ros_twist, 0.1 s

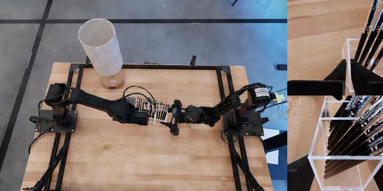R 20 -72 67, 16 89 -43, 99 -17 0, 59. L 42 84 88, 47 -16 -87, -21 -98 6, 4. Camera -308 22 1029, 43 1 -90, 2 -100 0

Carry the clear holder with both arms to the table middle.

right_twist: {linear: {x: -0.038, y: 0.030, z: -0.056}, angular: {x: 0.00, y: 0.00, z: 0.00}}
right_gripper: {position: 0.018}
left_twist: {linear: {x: -0.038, y: 0.026, z: -0.060}, angular: {x: 0.00, y: 0.00, z: 0.00}}
left_gripper: {position: 0.000}
